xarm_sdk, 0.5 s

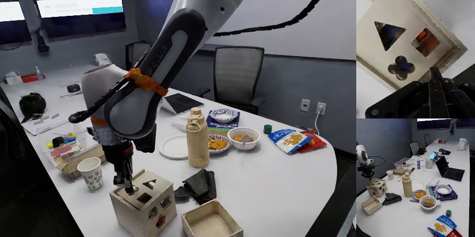R 512 353 180, -3 0 -100, -79 62 2, 0. Camera 37 523 613, 71 -56 -43, -65 -75 -10
arm.set_servo_cartesian([512.2, 353.2, 179.5, 178.7, -1.1, -128.1])
arm.set_gripper_position(3)

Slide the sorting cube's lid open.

arm.set_servo_cartesian([525.9, 362.0, 171.9, 180.0, -0.3, -125.2])
arm.set_gripper_position(0)
